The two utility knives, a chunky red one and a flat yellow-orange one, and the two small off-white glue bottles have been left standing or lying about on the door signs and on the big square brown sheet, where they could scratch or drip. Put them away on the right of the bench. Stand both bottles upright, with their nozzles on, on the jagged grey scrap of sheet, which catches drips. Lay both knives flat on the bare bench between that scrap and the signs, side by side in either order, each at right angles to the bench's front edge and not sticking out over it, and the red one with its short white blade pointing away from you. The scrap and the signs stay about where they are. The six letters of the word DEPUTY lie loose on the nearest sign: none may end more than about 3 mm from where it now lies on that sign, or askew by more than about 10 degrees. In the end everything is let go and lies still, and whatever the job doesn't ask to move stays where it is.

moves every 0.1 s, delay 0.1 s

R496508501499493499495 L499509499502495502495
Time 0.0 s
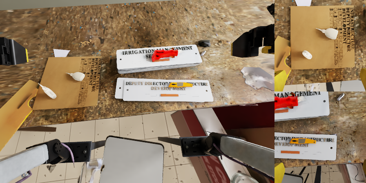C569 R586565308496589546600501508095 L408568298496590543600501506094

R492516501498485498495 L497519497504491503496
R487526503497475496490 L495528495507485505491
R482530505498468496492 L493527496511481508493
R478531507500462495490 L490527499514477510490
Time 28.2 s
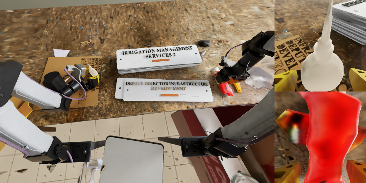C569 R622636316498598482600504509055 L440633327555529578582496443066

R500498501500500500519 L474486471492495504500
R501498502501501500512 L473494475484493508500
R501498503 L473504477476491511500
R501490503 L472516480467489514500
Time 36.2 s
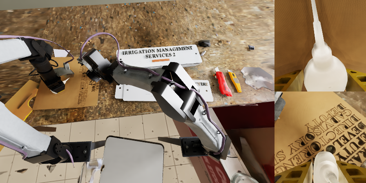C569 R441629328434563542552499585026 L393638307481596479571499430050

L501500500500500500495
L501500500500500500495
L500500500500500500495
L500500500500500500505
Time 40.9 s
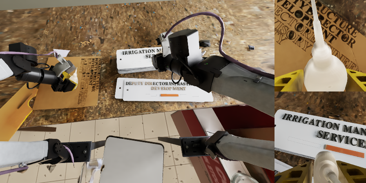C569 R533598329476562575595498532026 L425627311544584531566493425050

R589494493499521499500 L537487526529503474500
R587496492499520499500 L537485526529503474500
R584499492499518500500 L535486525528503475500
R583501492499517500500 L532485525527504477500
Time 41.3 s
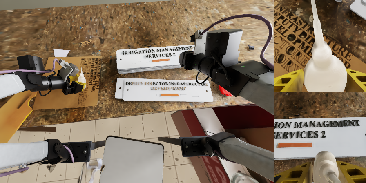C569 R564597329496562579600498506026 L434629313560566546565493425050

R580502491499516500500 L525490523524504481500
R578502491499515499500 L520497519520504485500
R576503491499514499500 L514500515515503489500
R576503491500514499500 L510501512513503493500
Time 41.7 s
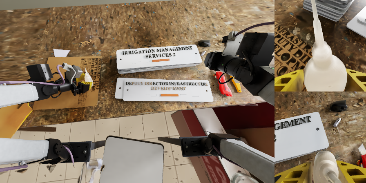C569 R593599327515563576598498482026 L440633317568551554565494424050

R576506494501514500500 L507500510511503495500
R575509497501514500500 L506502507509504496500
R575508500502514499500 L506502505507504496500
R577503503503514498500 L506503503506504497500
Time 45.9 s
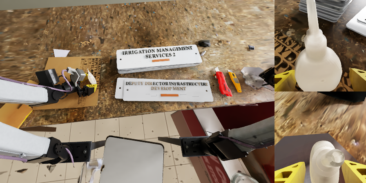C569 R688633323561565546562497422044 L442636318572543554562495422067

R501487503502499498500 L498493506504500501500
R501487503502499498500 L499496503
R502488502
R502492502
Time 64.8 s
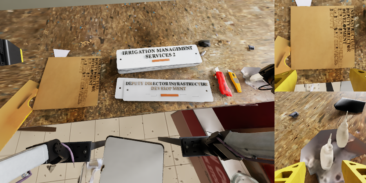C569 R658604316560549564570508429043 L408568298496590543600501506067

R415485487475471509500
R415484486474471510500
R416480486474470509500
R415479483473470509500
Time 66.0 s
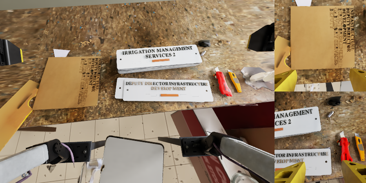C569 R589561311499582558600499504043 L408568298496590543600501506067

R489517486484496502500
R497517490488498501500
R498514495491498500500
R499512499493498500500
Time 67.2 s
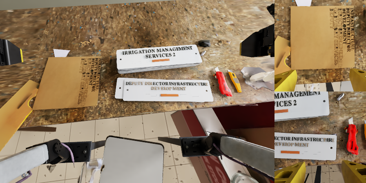C569 R586565308496589546600500507043 L408568298496590543600501506067

hold
hold
hold
hold
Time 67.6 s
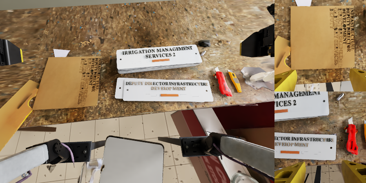C569 R586565308496589546600500507043 L408568298496590543600501506067

hold
hold
hold
hold
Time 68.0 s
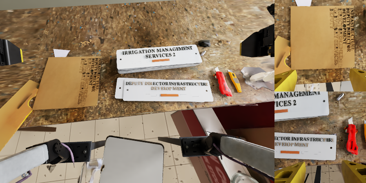C569 R586565308496589546600500507043 L408568298496590543600501506067

hold
hold
hold
hold
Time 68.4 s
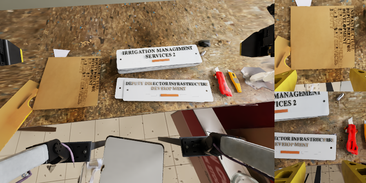C569 R586565308496589546600500507043 L408568298496590543600501506067

done
